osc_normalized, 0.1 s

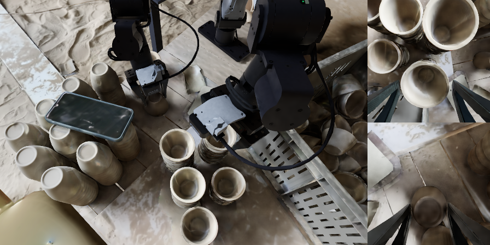R 337 254 29, 14 52 -84, 96 -28 -1, 58. L 325 481 146, 36 -5 -93, -8 -100 2, 82. Camera 513 572 574, -30 -33 -89, -75 67 0

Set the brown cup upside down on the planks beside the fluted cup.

[0.000, 0.000, 0.000, 0.000, 0.000, 0.000, -0.32, 0.000, 0.000, 0.000, 0.000, 0.000, 0.000, -0.55]
